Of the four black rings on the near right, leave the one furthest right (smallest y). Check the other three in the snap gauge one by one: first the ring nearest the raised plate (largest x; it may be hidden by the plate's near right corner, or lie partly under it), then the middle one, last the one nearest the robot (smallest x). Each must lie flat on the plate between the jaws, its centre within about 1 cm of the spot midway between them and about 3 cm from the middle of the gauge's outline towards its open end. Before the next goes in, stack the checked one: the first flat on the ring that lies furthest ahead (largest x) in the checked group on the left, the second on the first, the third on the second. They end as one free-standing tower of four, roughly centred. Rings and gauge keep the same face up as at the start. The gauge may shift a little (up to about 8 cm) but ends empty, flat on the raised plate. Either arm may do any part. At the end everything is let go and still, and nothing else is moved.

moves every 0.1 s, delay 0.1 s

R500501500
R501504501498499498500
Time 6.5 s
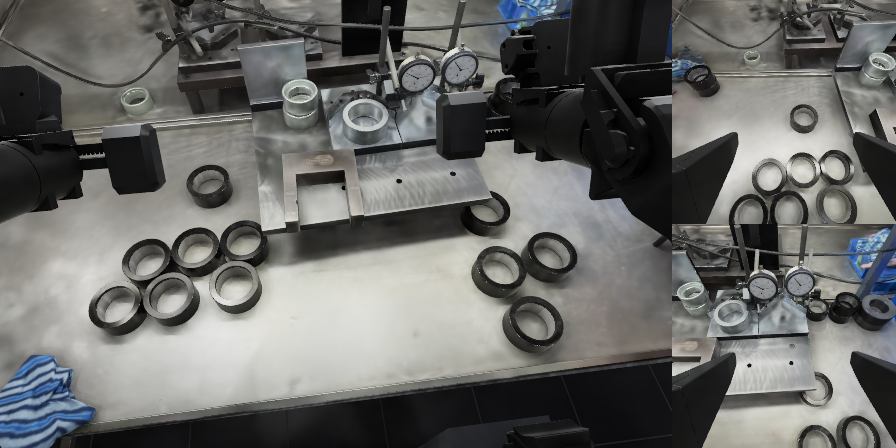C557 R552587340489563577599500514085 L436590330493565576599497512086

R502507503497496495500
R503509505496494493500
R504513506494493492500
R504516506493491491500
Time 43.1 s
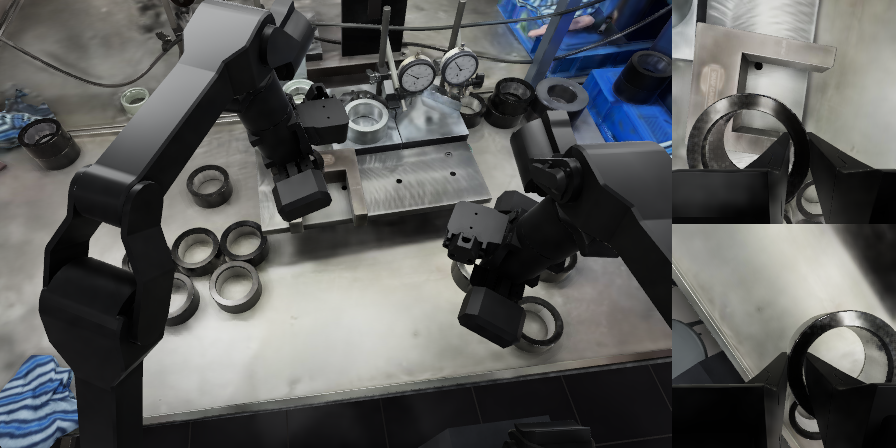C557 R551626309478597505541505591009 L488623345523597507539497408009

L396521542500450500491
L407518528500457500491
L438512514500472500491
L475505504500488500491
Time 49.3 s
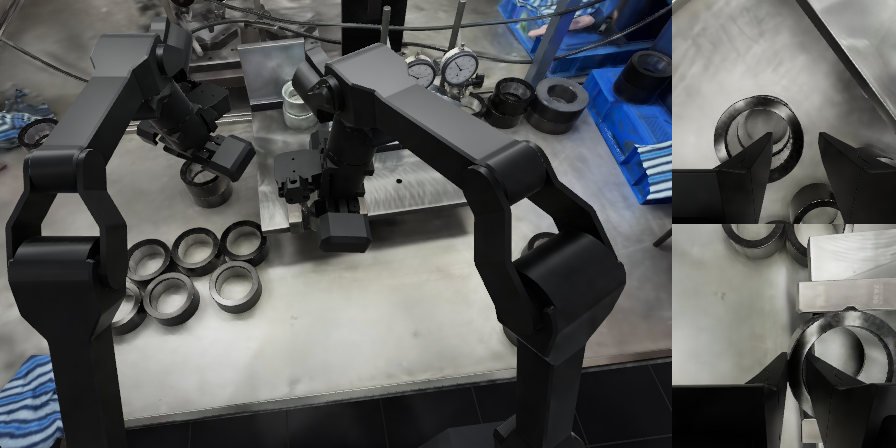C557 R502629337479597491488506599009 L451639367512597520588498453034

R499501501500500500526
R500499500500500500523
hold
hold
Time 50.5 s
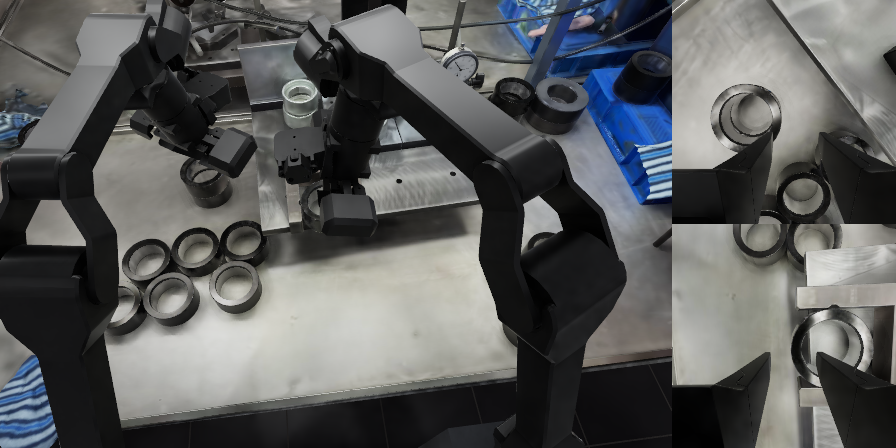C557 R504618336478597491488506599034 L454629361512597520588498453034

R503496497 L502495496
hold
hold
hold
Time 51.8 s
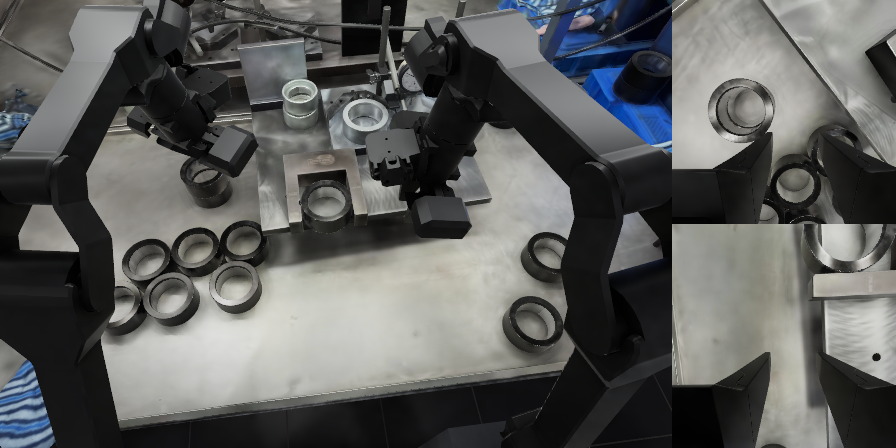C557 R533621336479598492489505599034 L455627359512597519588498453034

R573519474499500499500
R568521466
R560521460
R551522456500501500500
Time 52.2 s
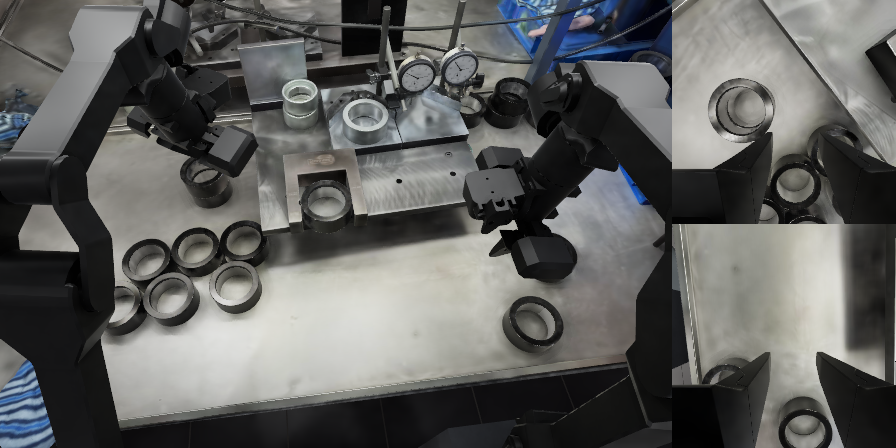C557 R561628325479597491489506599034 L455627359512597519588498453034

R541522454500501501500
R530520456
R522518460500500502500
R515515467
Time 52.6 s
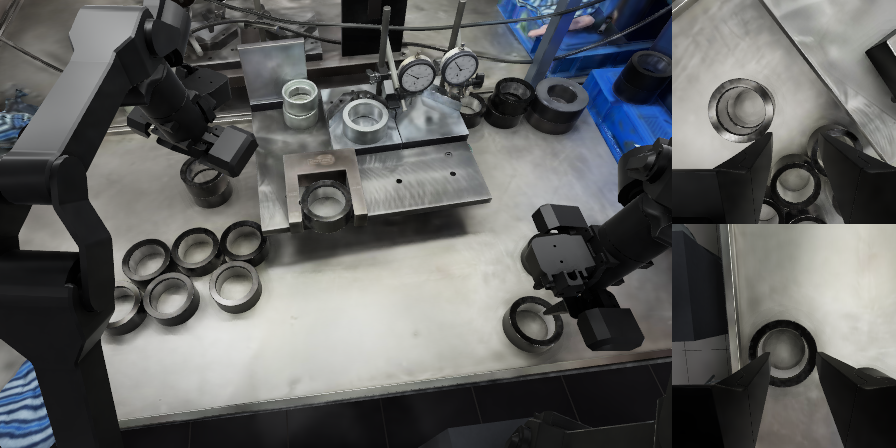C557 R576636307477597492490506599034 L455627359512597519588498453034

R508511475500500502500
R504507486
R502503494
hold
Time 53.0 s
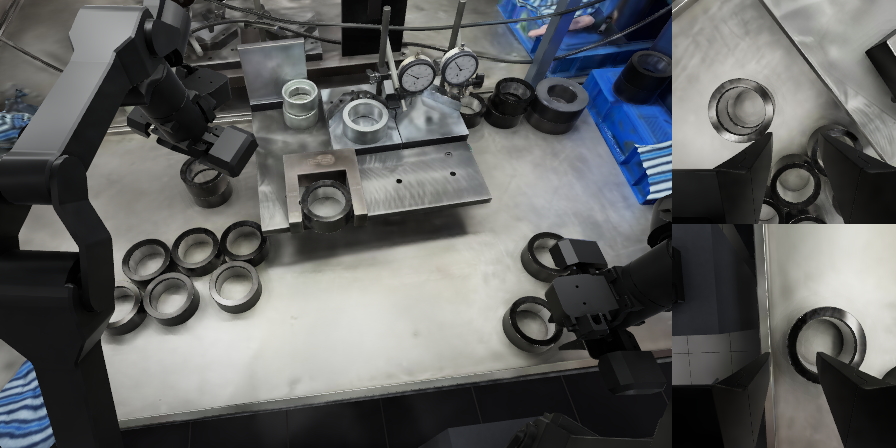C557 R580640299474596492490505599034 L455627359512597519588498453034

hold
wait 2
L506500498500504500500
L523499493500513499500
L546498485500525499500
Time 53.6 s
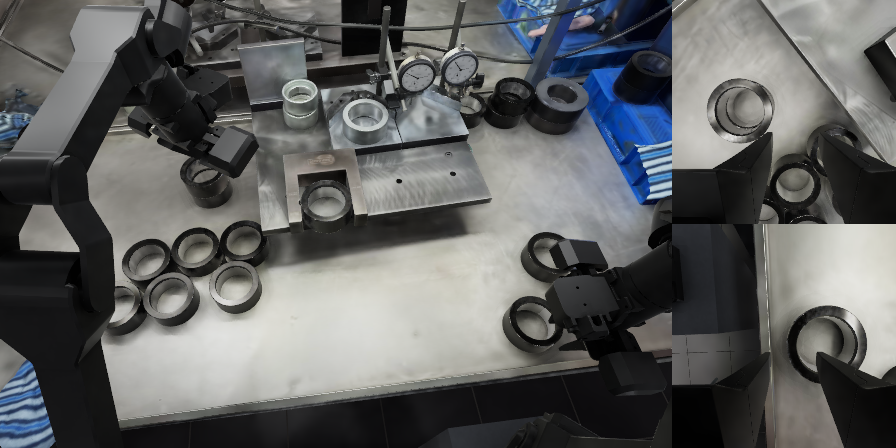C557 R580640299474596493490505599034 L457627358513597519587498450034

L563498475501535498500
L569497467501540498500
L568496462501541497500
L560496462502538497500
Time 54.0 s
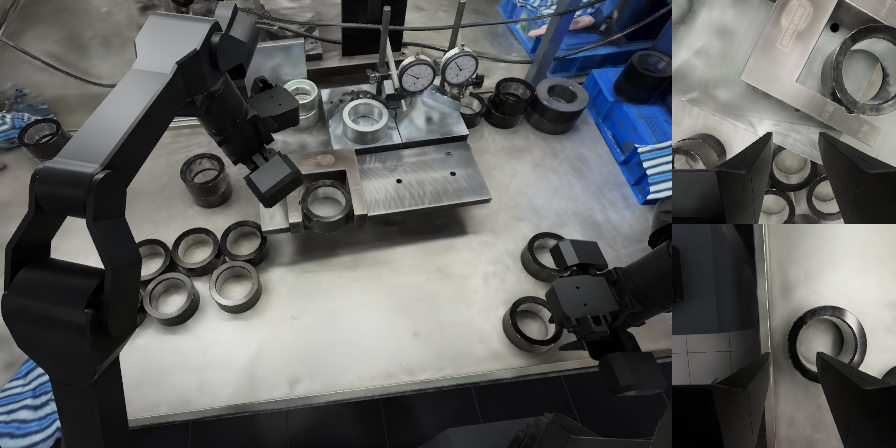C557 R580640299474596493490505599034 L481626349523597511554497416034

L547497467502531497500
L528498478501520498500
L511499491500508499500
L502500498
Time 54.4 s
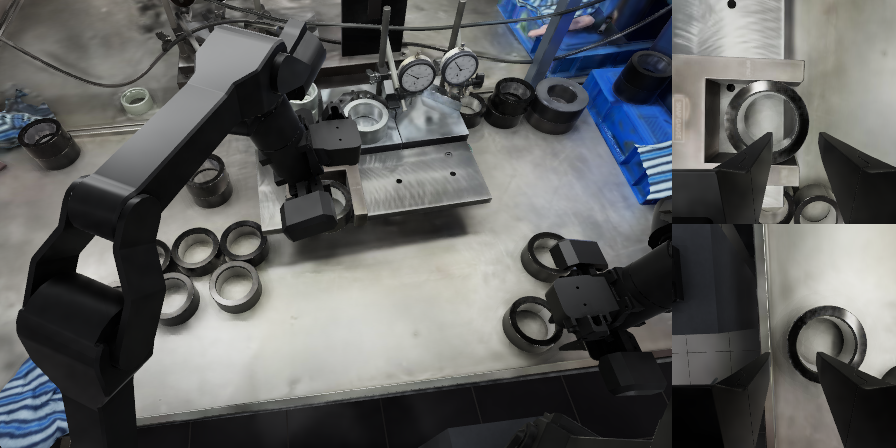C557 R580640299474596493490505599034 L498625338530595503519497402034

hold
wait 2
R500505500 L502504499500501500500
R499510500 L502508498500502500500
R499508500 L503507498
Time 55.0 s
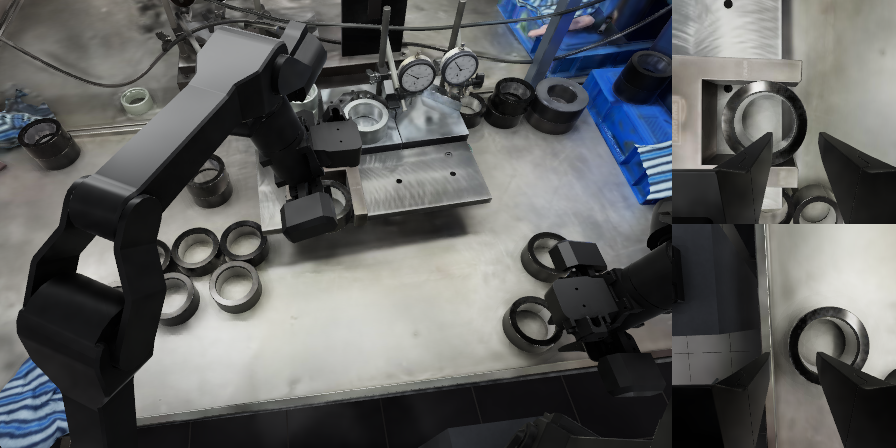C557 R580641298474596492490505599034 L498626338530595503519497402034

R500508500 L502505499
R499509500 L502506499501501500500
R499510500 L502507499
R500508501 L502506499
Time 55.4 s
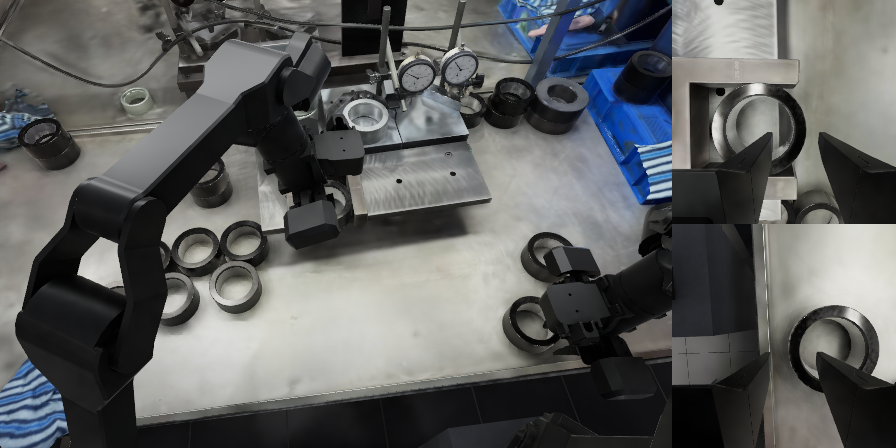C557 R580644299474596492490505599034 L499628337530595502517497402034

R499508500 L502506499
R499507500 L502506500500501500500
R499507499 L502505500
R499506500 L501505500
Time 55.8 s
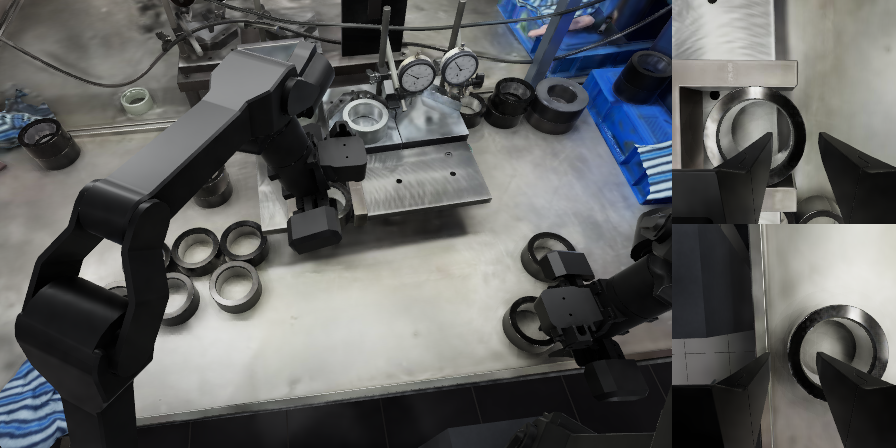C557 R579647298474596492490505599034 L500631337530595503516498401034

R499505500 L501504499
R499505499 L502504500
R499505500 L501504500
R498505500 L501504500
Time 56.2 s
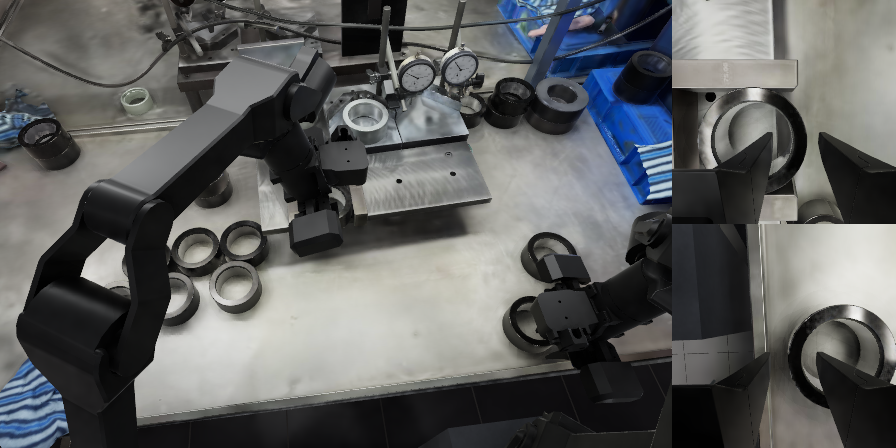C557 R579649298474596492490505599034 L501632337530595502516498401034

R498504500 L502504500
R499504500500500500495 L501503500500500500494
R499505499500500500495 L501504500500500500494
R498505499 L501504500
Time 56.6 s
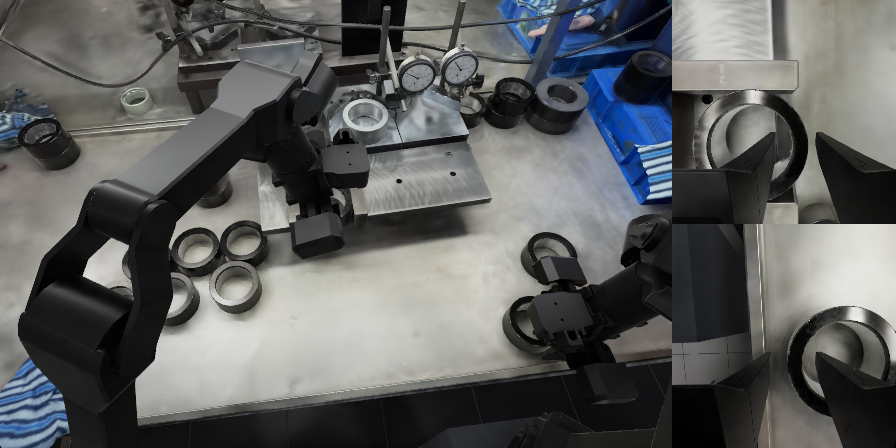C557 R578651298475596492490505599028 L501634337530595502516498401027

R499504500 L501504500
R499504500 L502503500
R499504500 L501504500
R499503500500500500472 L500502500500500500473
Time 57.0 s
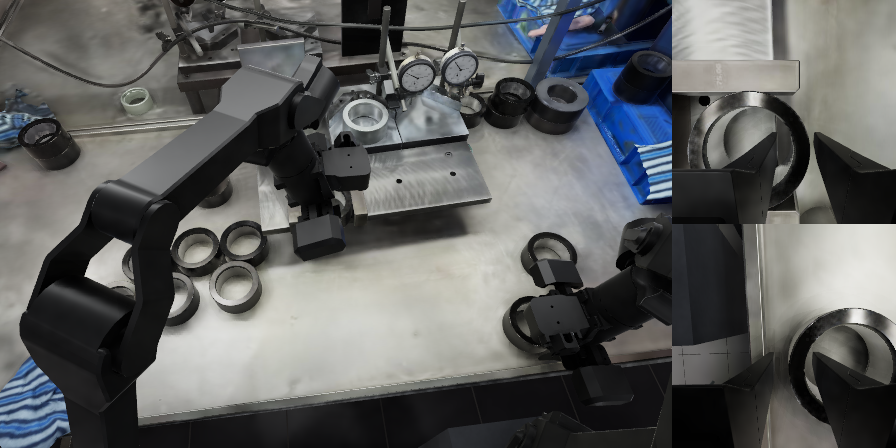C557 R578652298475596492490505599028 L501635337530595503516498401027

R499502499499500500472 L500501500499500500473
R499500499499500500486 L500501500500500500486
R499499501500500501491 L500500500500500500490
R500499500500500500491 L500500500500500500490
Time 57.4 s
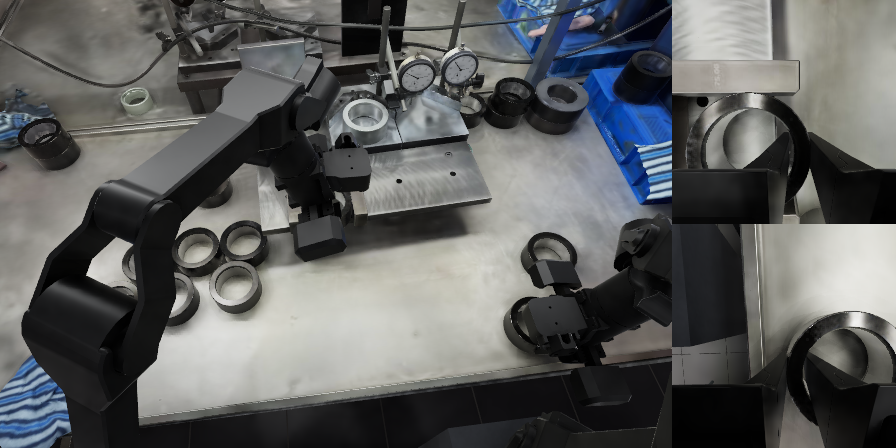C557 R578653298475597493489505599010 L502635337530595502516498401010

R500500500500500500491 L500500500500500500490
hold
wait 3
R500499499 L500499500500500501490
R501496500 L500496500500500502490
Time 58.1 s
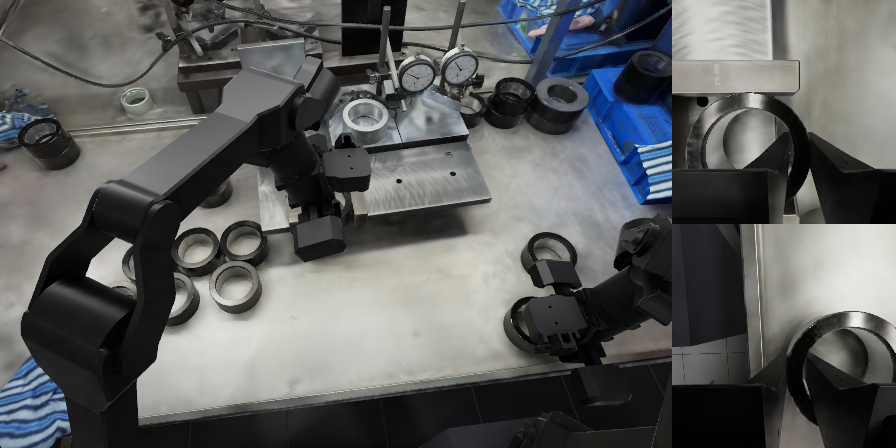C557 R578653298475597492490505599010 L502635337530595502516498401010

R500497500 L500497500
R500496501 L500495501
R500495501 L501494501
R500494501 L501494500
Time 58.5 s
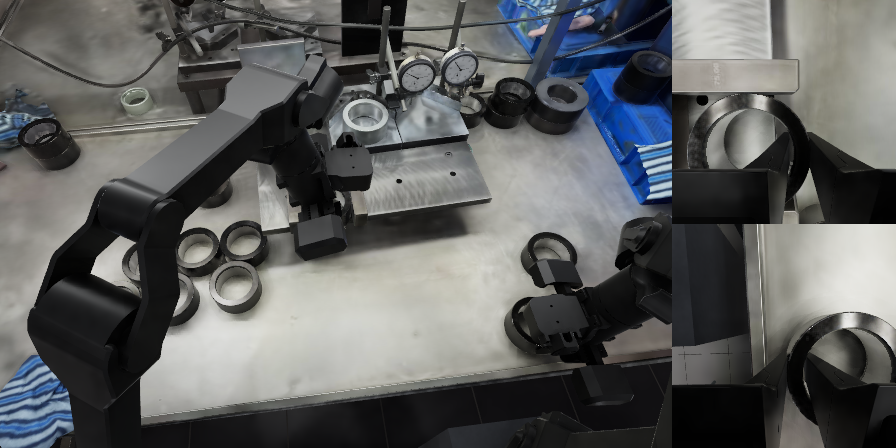C557 R578652298475596492490506599010 L501635337528596501516497401010

R500495500 L501493500
R501495501 L500493501
R500495501 L500492501
R500494501 L501493501
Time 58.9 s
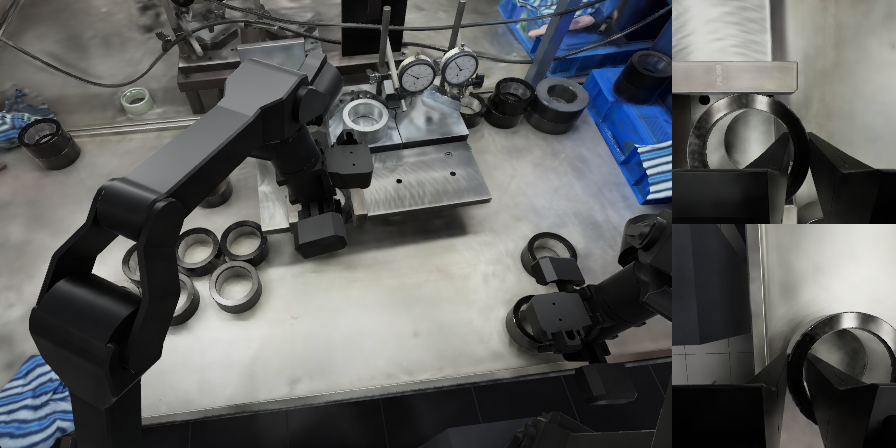C557 R578650298475596492490506599010 L501634337528596501516497401010

R500495501 L501492501
R501494501 L501492501
R500494501 L501492500
R500494501 L501493501
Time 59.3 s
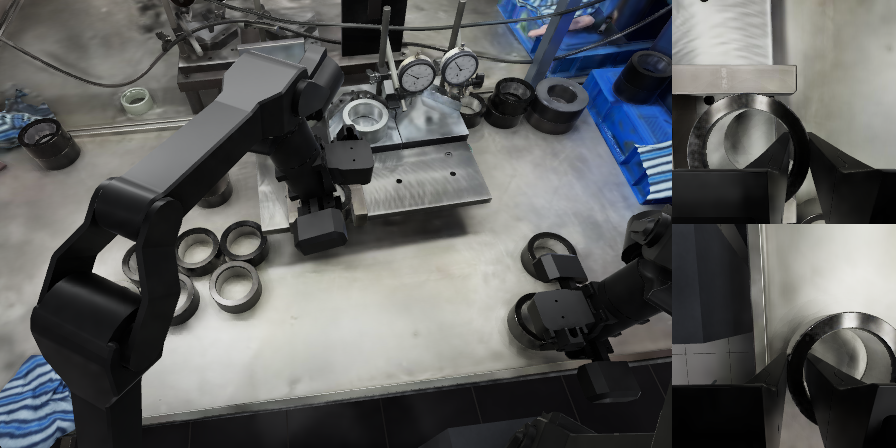C557 R578648298475596492490506599010 L501632337528596501516497401010

R500495500 L500493501
R501497500 L500494501
L501496500
L501498500
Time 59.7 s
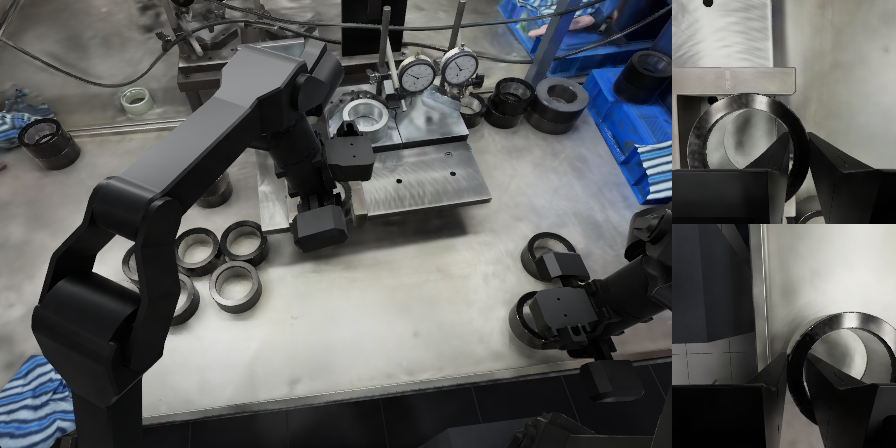C557 R578647298475596492490506599010 L501630337528596501516497401010

L500498501
L500497501
L500496501
L501498500
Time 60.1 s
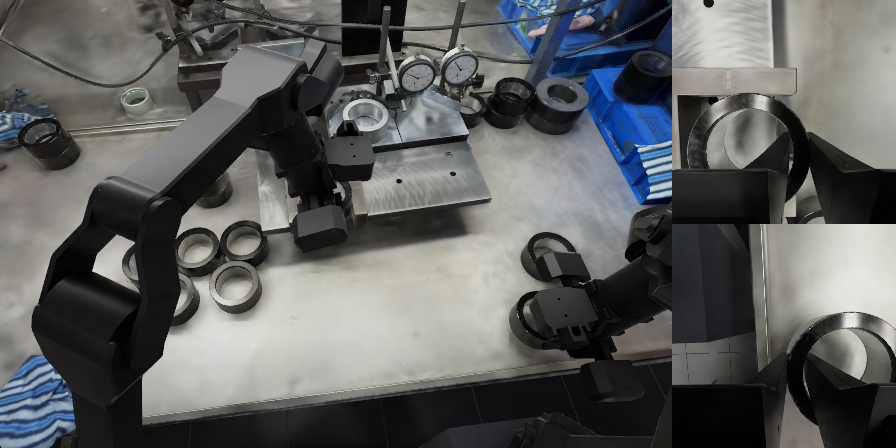C557 R578647298475596492490506599010 L501630337528596501516497401010

hold
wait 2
R488478498500506500491 L498486501500499500490
R477457496500512500491 L495472503500498500490
R470458494500517500491 L485469507500493500490
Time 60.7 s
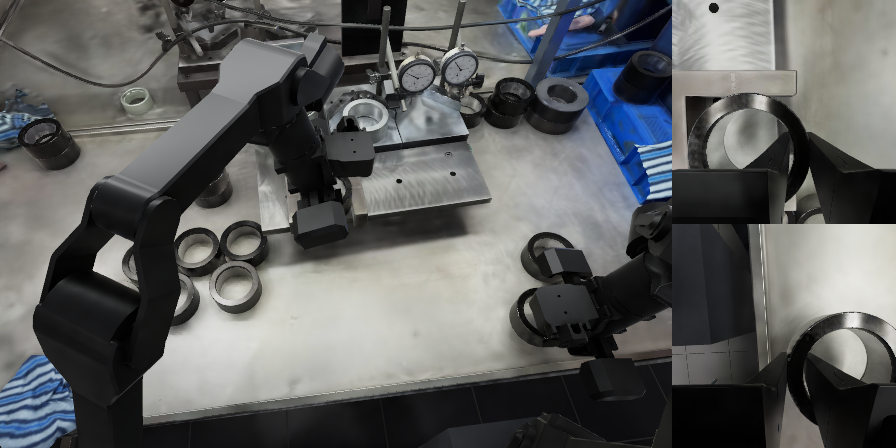C557 R576642298475597494494505600010 L501626337528596502516497401010

R468470493500517500491 L477473510500488500490
R481486496500510500491 L483486507499491500490
R493495498500504501491 L494495503
L501502499
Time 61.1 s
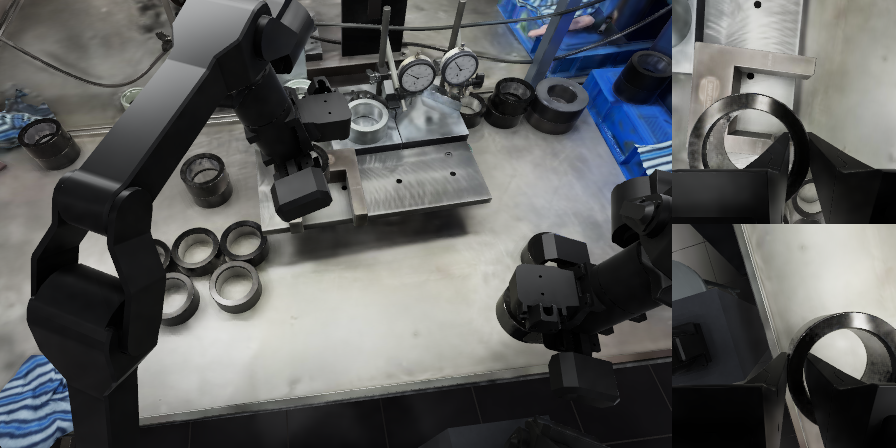C557 R566631295475597497513506599010 L494617340528596505528497404010

hold
hold
hold
hold
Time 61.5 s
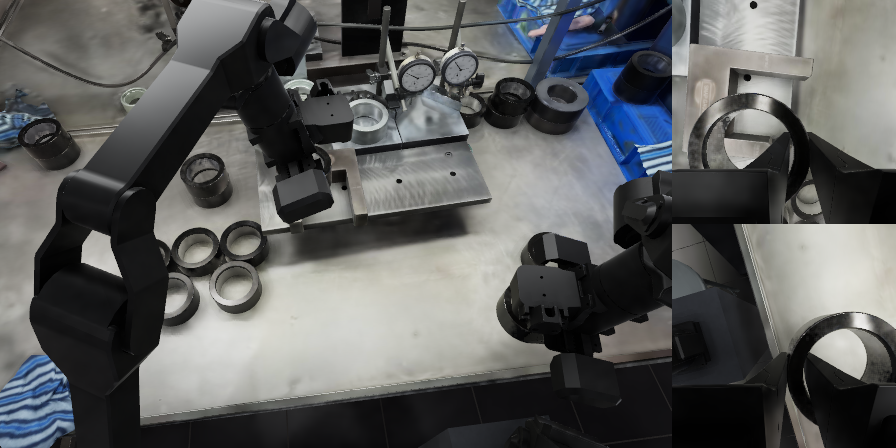C557 R567631295475597498513506599010 L495618340528596504527497404010

L491504507500495500490
L467513524500482501490
L436523541500466501490
L412530547500455501490
L402533541500453500490
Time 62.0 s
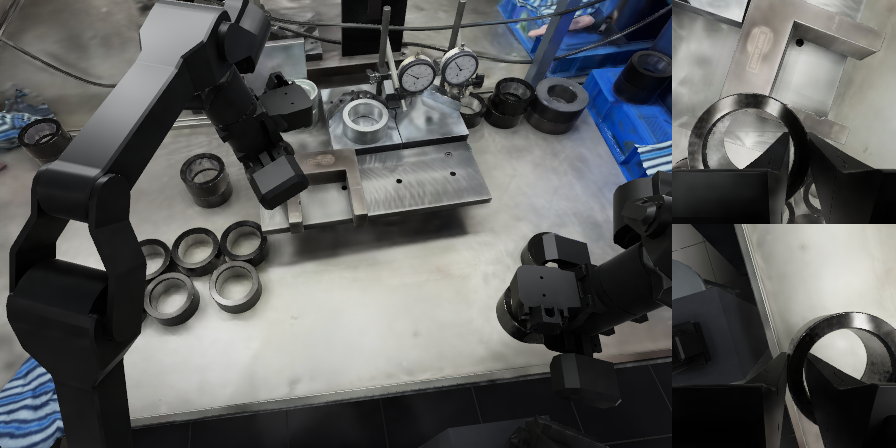C557 R567631295475597498513506599010 L478624350524596513555497417010

L411529528500458499490
L440519514500473500490
L476507505500489500490
L497501501
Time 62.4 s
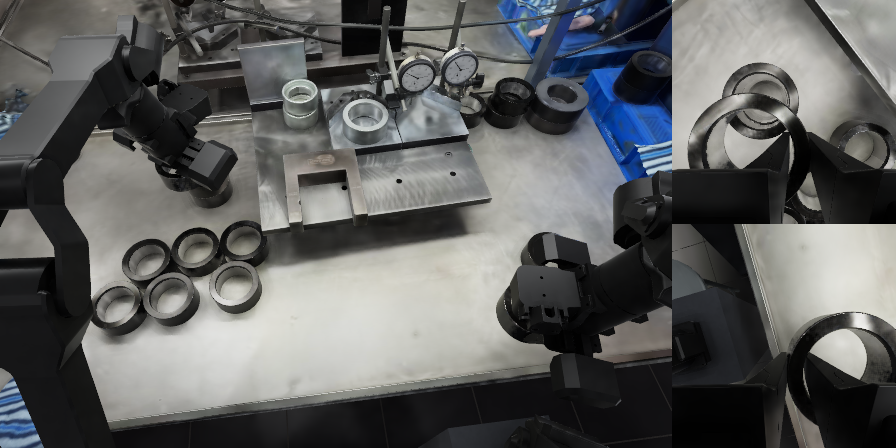C557 R567631295475597498513506599010 L447634359514596522588498453010

hold
hold
hold
hold
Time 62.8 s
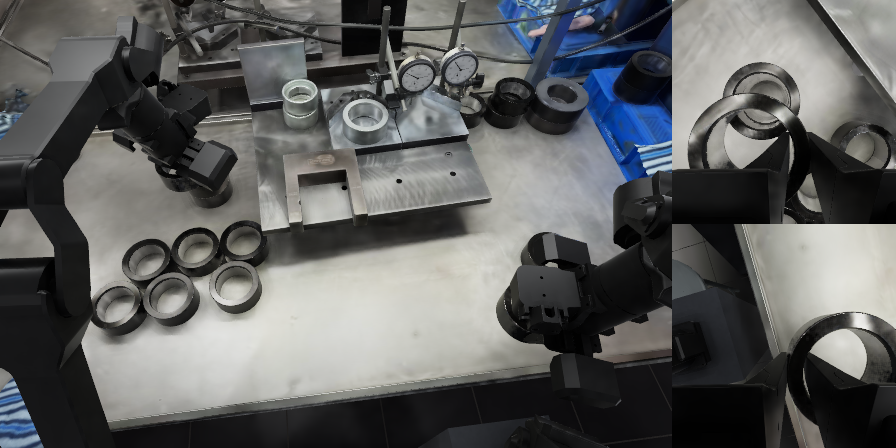C557 R567631295475597498513506599010 L447634359515596522588498453010

R499499502
R496497508500499499491
R491493517499497499491
R485490524499496499491
R477488530500495499491
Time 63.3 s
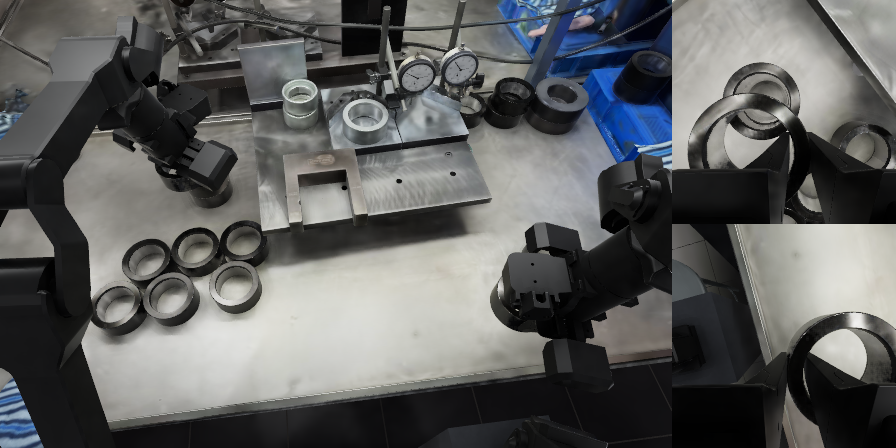C557 R564629300476597497510506599010 L447634359515596522588498453010

R468487534500495499491
R459486536500494499491
R449487534500494499491
R440488529500494500491
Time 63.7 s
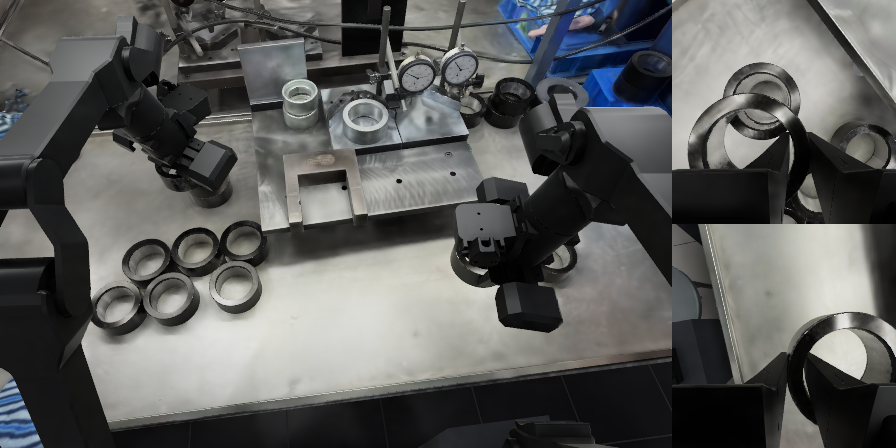C557 R550624314478597495502506600010 L447634359514596522588498453010

R434491523500494500491
R432492516500494501491
R432494508500494501491
R438496501500495501491
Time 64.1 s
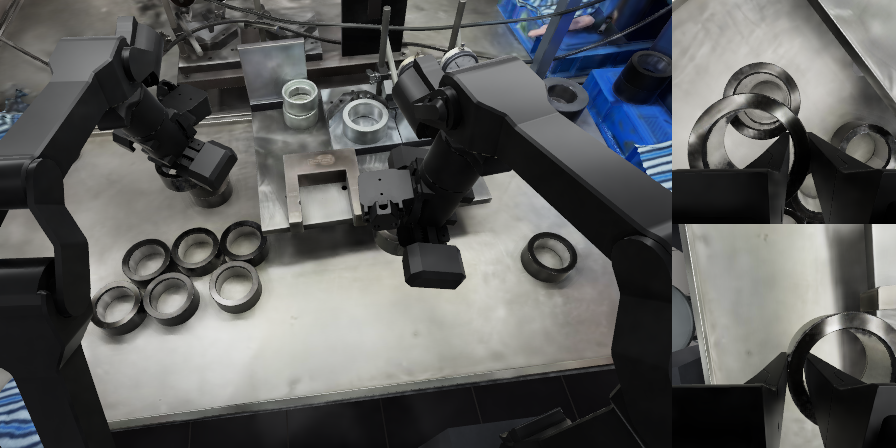C557 R524621322479597493494506600010 L447634359514596522588498453010

R446498496500496501491
R459499495
R476499496500499500491
R491500499
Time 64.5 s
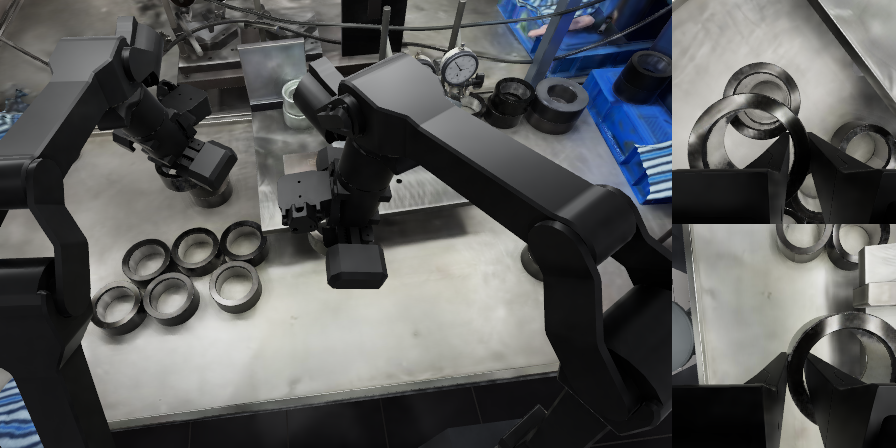C557 R504621321478597492489506599010 L447634359514596522588498453010

hold
hold
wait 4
L502501504
L505502507
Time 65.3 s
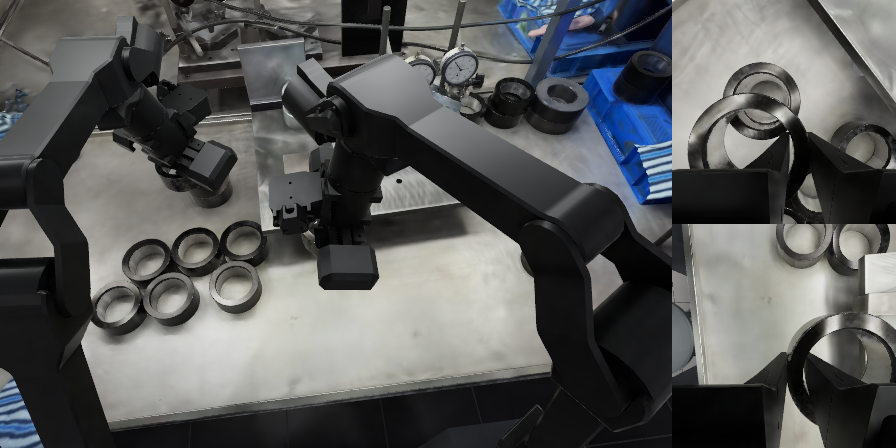C557 R503621321479597492489506599010 L447634360514596522588498453009

L506503510
L507504510
L506504511
L506503510
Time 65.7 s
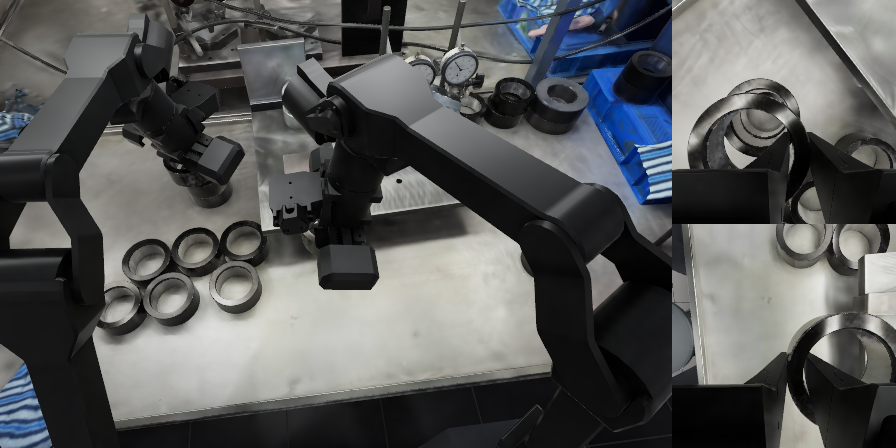C557 R503621321479597492489506599010 L450635363515596522588497453009

L504505508
L504507507
L502508504
L500508502
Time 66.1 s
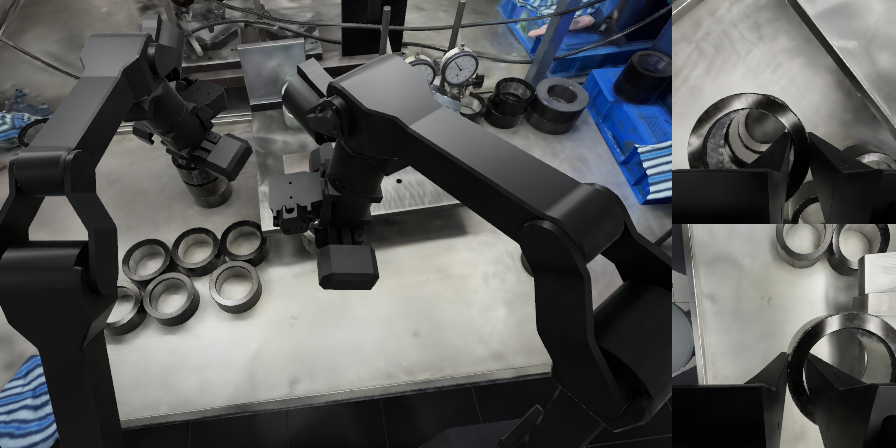C557 R503621321479597492489506599010 L451638366515596522588497453009

R501505501 L500505500500500500525
R501510501 L500502500500500500525
R501513501 L500501500500500500522
R501513502 L500502500
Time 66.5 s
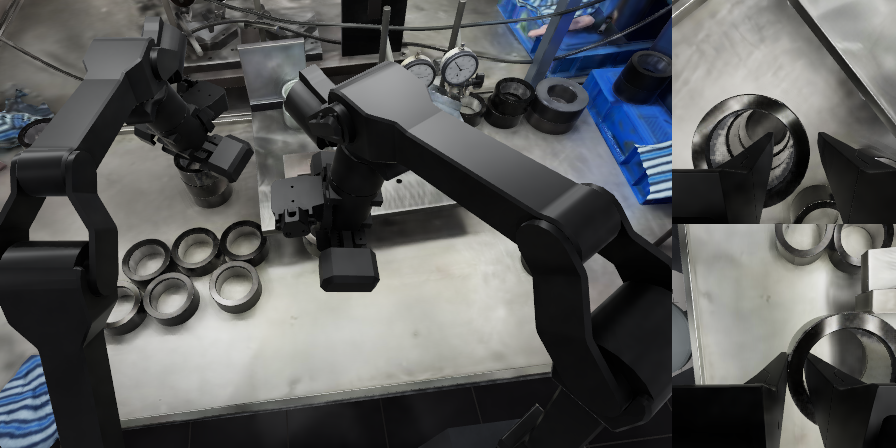C557 R503623321479597492489506599010 L451638367515596523588498453034

R501513504 L500501499
R501511506 L500497499
R499508509 L500496500
R499505511 L500495500
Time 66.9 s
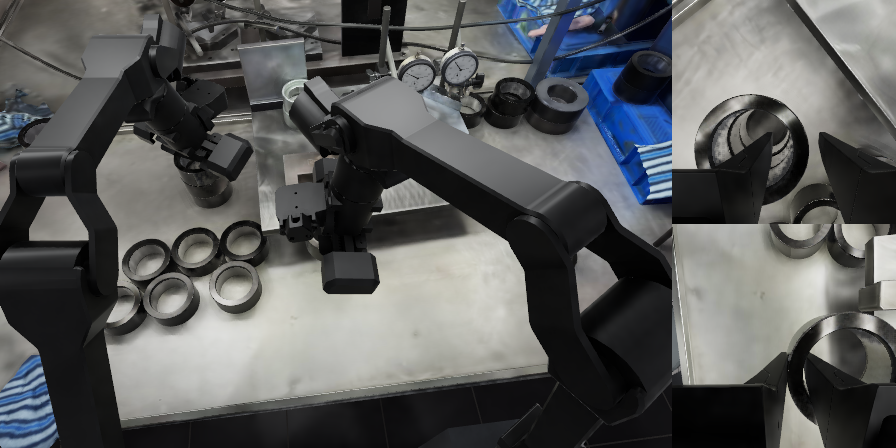C557 R504628323479597492489506599010 L451637367515596523588498453034

R498502513 L500496500
R498501514 L500496500
R498501514 L500496500
R498501513 L500496499
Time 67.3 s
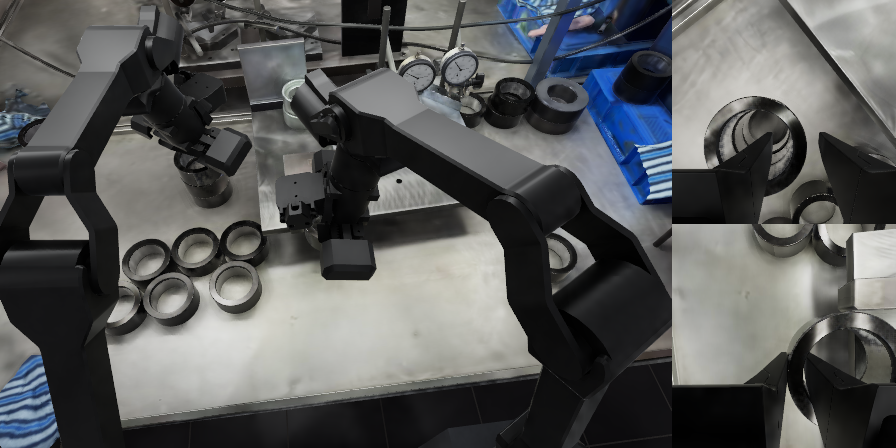C557 R503629328479597492489506599010 L451635367515596524588498453034

R498500513 L500495499
R498500513 L500496500
R498500513 L500497500
R498500513 L500495500
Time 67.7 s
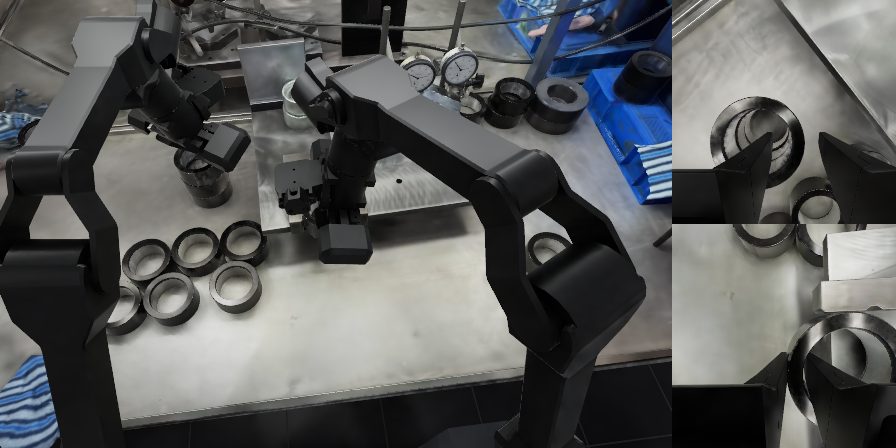C557 R502630334479597492489506599010 L451632367515596524588498453034

R499502511 L500495500
R499505509 L500496500
R499503504500500500525
R500501501500500500525
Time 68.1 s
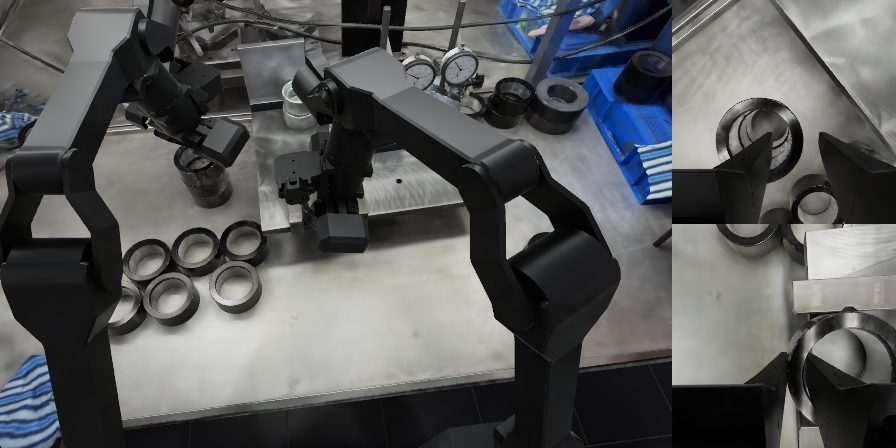C557 R502631338479597491489506599010 L451630367515596524588498453034

R500499500500500500523 L500502499
hold
hold
R500502499
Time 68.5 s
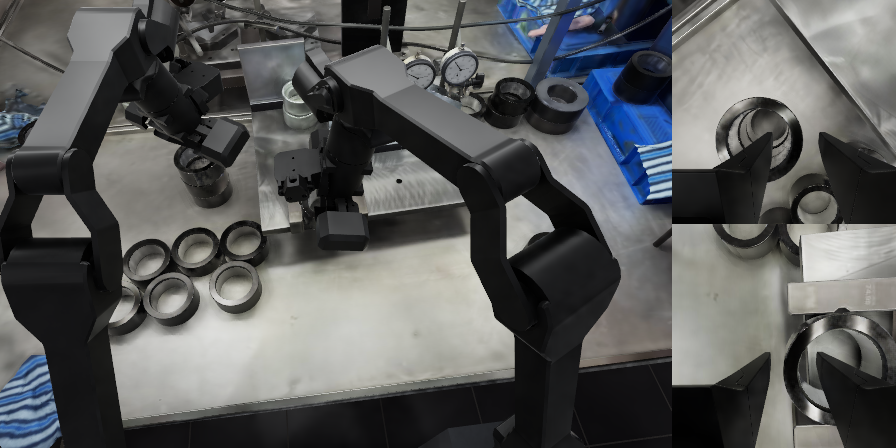C557 R501630338478597492489505599033 L451630367515596523588498453034

hold
hold
R502483499 L497487491
R504465498 L494474481
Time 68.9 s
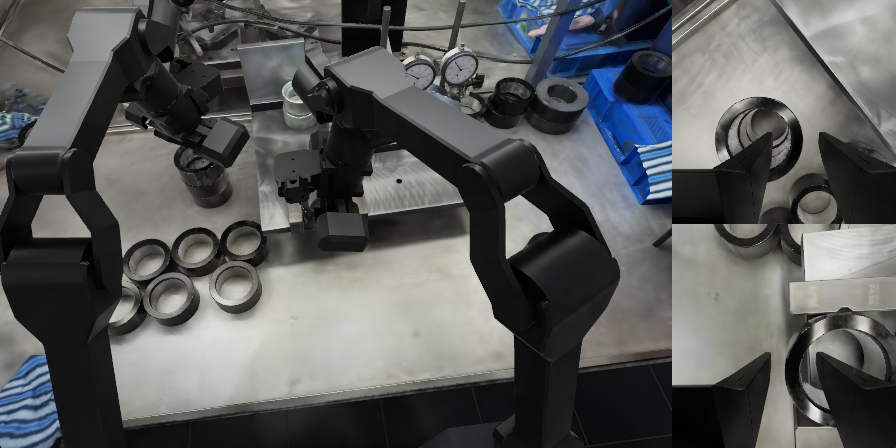C557 R501630338478597492489505599033 L451630367515596523588498453034

R509463493 L492469479
R515471488 L493473481
R510486492 L496485490
R504495497 L499494497
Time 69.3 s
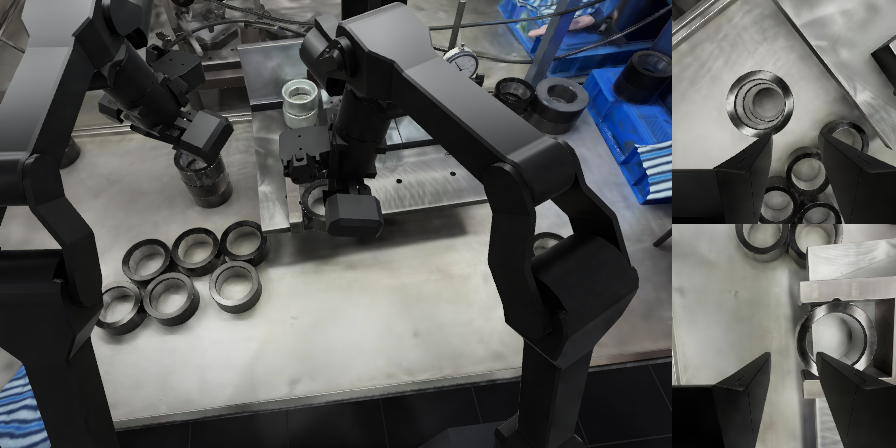C557 R505618335479597492489506599033 L448619359514596523588498453034

hold
hold
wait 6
R506497502501503501500
R523490507502513502500
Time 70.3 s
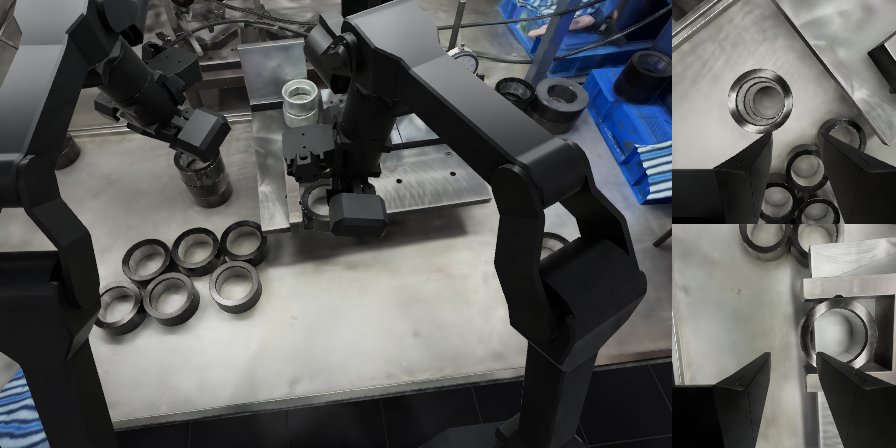C557 R506617335478597492489506599033 L448619359514596523588498453034

R547481511504525504500
R564473510505535505500
R573472506506540506500
R573474499507541507500
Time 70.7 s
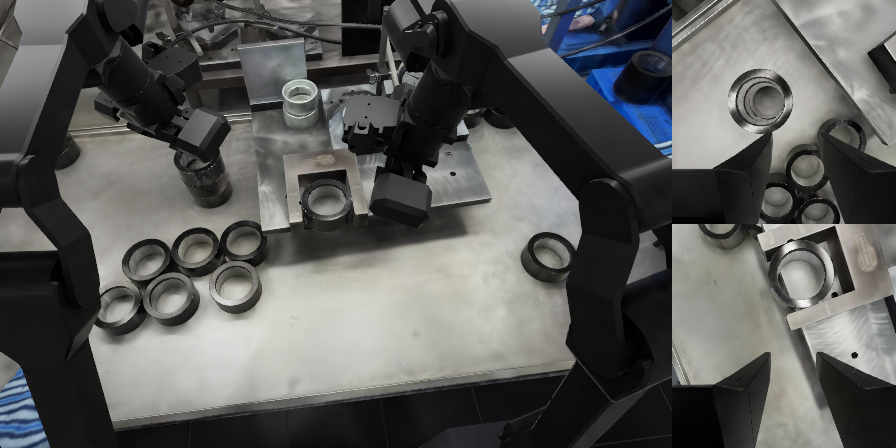C557 R526609337473596507525500597033 L448619359514596523588498453034

R566479493507538506500
R551485490506531505500
R531491491503520504500
R512496496502508502500
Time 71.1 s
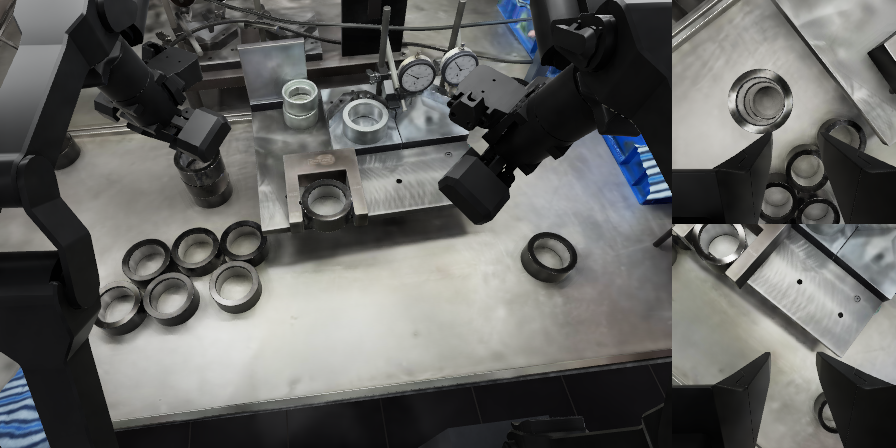C557 R550601333475593528568496574033 L448619359514596523588498453034

R502499499
hold
hold
hold
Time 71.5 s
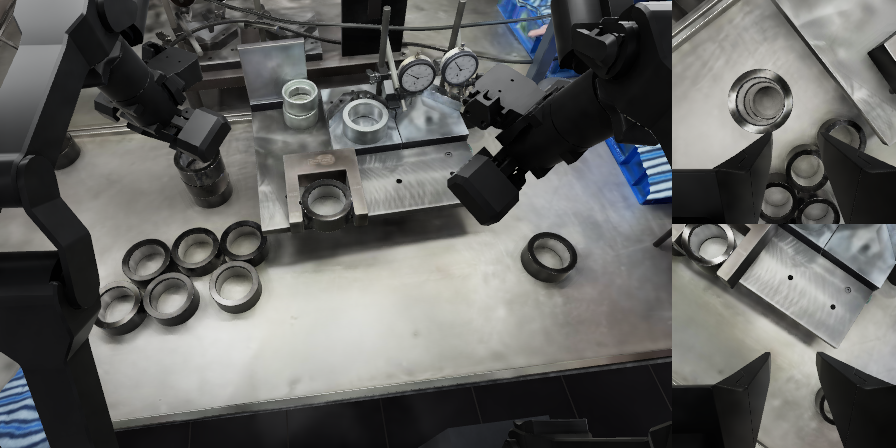C557 R552601332475592530571496571033 L448619359514596523588498453034

hold
L512501497500506500500
L542505490501520498500
L577509478502538497500
L599512464503549495500
L598513453503551495500
